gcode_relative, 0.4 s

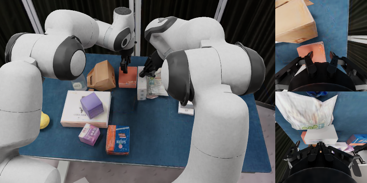R 587 -13 118, -9 57 -81, -99 -14 1, 1. L 674 80 60, -1 -1 -100, 100 -6 -1, 63. Camera -150 -105 1007, 58 9 -81, 15 -99 -1

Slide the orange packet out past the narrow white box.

T1 G91 G1 X-0.3 Y0.2 Z-0.8 A0.0 B0.0 C0.0 S0.6
T2 G91 G1 X-1.9 Y-5.6 Z-0.9
